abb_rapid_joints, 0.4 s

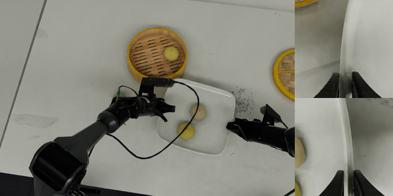R joints 2 89 -39 65 40 -33, 295 -153 90, 30 61 -74, -13 -74 -66, 9. L joints -29 96 -54 -33 24 3, 333 76 89, 36 -43 -83, -13 -90 41, 10. Camera 5 78 1024, 35 5 -94, 14 -99 0
T_ROB_R: MoveAbsJ [1.9,88.9,-39.1,65.5,40.3,-33.2], vmax, fine, tool0;
T_ROB_R: g_MoveTo 8.5;
T_ROB_L: MoveAbsJ [-28.7,95.6,-54.0,-32.8,23.5,2.7], vmax, fine, tool0;
T_ROB_L: g_MoveTo 10.4;

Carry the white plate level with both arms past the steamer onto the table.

T_ROB_R: MoveAbsJ [2.0,88.5,-39.4,65.4,40.0,-32.8], vmax, fine, tool0;
T_ROB_R: g_MoveTo 0.0;
T_ROB_L: MoveAbsJ [-29.0,95.5,-54.2,-32.2,23.0,2.5], vmax, fine, tool0;
T_ROB_L: g_MoveTo 0.0;
